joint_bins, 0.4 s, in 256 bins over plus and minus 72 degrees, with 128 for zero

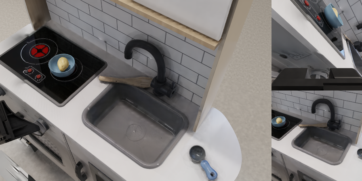R joints 71 131 47 12 67 18, 235 221 9, 91 -18 -38, 18 -65 74, 7. Camera 101 -221 677, 48 37 -80, 62 -79 0

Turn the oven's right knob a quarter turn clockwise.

122 119 104 172 113 134 0
